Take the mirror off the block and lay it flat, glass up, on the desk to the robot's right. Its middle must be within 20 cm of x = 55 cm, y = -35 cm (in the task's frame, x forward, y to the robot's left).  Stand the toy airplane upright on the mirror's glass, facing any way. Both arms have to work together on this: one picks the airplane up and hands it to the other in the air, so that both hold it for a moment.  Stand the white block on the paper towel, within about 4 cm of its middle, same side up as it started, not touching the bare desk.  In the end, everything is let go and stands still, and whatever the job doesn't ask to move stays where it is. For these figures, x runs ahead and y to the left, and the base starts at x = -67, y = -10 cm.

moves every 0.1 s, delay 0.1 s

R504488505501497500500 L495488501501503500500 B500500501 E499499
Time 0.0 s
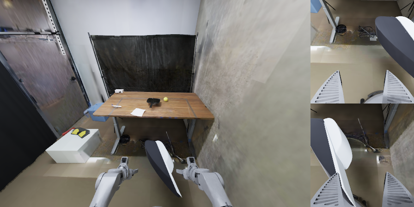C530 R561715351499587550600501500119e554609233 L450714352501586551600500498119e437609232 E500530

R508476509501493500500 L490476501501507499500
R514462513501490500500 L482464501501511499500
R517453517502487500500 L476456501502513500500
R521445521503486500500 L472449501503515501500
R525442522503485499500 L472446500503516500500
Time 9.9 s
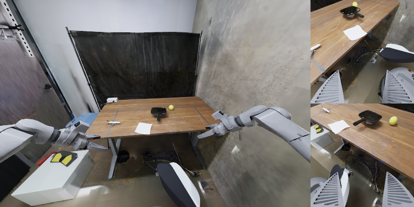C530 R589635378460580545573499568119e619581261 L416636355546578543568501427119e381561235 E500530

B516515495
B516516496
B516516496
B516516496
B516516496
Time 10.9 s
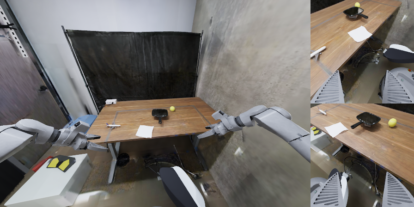C530 R589635378460580545573499568119e619581261 L416636355546578543568501427119e381561235 E500530

B515516496
B516516496
B516516496
B516515495
B516515495
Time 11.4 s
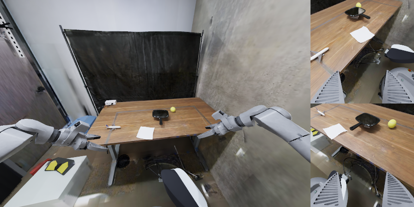C530 R589635378460580545573499568119e619581261 L416636355546578543568501427119e381561235 E500530

B516515495
B516515496
B516516496
B516516496
B516516496
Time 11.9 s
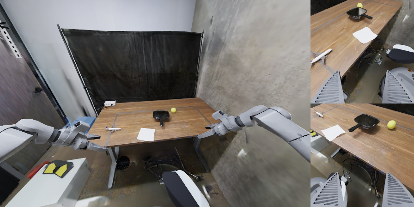C530 R589635378460580545573499568119e619581261 L416636355546578543568501427119e381561235 E500530

B515516495
B515516495
B515515496
B516515496
B516515496
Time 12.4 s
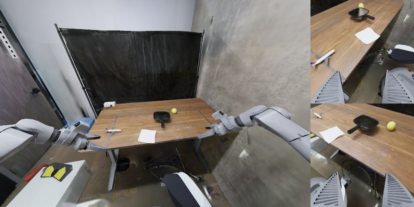C530 R589635378460580545573499568119e619581261 L416636355546578543568501427119e381561235 E500530

B516515495
B516516495
B516516496
B515516496
B515516496
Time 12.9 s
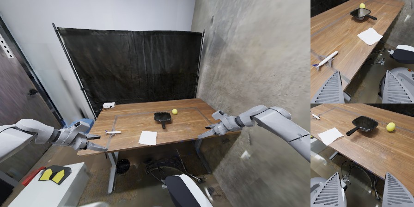C530 R589635378460580545573499568119e619581261 L416636355546578543568501427119e381561235 E500530

B515515496
B516515495
B516515495
B516515496
B516516496
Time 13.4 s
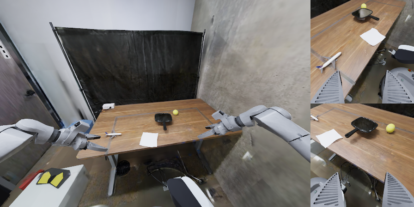C530 R589635378460580545573499568119e619581261 L416636355546578543568501427119e381561235 E500530

B516516496
B516516495
B515516495
B515516495
B515515496
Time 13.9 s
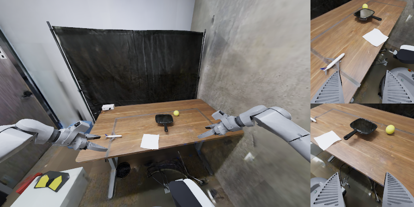C530 R589635378460580545573499568119e619581261 L416636355546578543568501427119e381561235 E500530

B515515496
B516515496
B516515496
B516516495
B516516495
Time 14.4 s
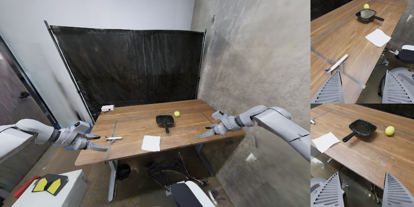C530 R589635378460580545573499568119e619581261 L416636355546578543568501427119e381561235 E500530

B516516496
B516516496
B516516496
B515515496
B515515495
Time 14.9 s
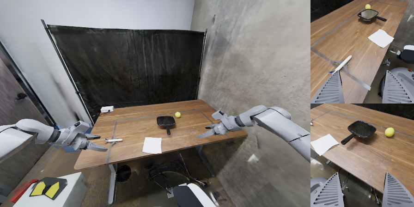C530 R589635378460580545573499568119e619581261 L416636355546578543568501427119e381561235 E500530

B515515495
B515515495
B516516496
B516516496
B516516496
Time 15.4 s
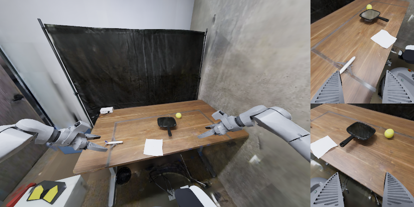C530 R589635378460580545573499568119e619581261 L416636355546578543568501427119e381561235 E500530

B516516496
B516516495
B515516495
B515515496
B515515496
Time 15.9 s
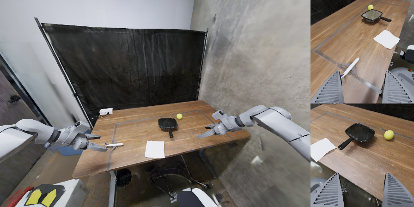C530 R589635378460580545573499568119e619581261 L416636355546578543568501427119e381561235 E500530

B515515495
B516515495
B516516495
B512513497
B508509498
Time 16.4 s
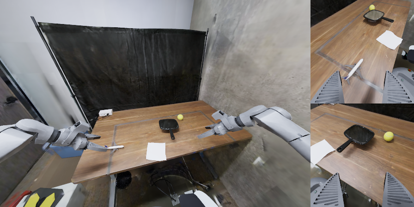C530 R589635378460580545573499568119e619581261 L416636355546578543568501427119e381561234 E500530

B505506499
hold
hold
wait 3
R489503504501504501488
R479506509502508502488
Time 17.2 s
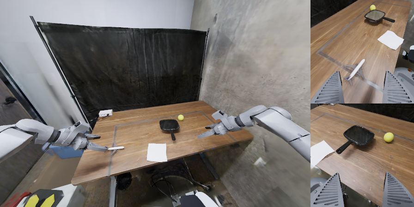C530 R588636378460580545574498567115e617582261 L416636355546578543568501427119e381561235 E500530

R464510512503512503482
R456511515505515503487
R448513517505517504481
R443516518505518505487
R438515518506518505487
